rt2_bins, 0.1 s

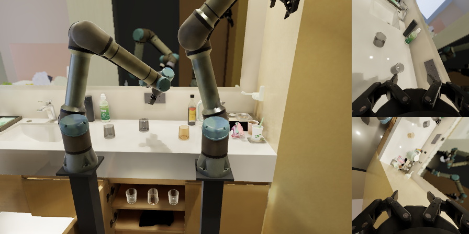R 276 -603 1254, 70 -11 -71, 63 55 54, 88. L 573 57 748, 64 42 -64, 75 -17 63, 88. Camera -884 -186 1156, 94 5 -35, 5 -100 0

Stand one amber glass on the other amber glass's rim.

0 128 128 128 128 128 128 0 118 99 105 156 127 104 0
